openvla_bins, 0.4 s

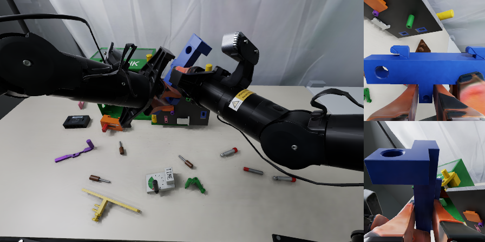R -1 -95 333, -64 -52 56, 64 4 77, 20. L -24 -49 343, 64 3 77, 57 -69 -45, 16. Camera 481, 0 -72 -70

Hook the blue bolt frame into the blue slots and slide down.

127 128 128 127 127 127 0 128 128 128 128 128 128 91
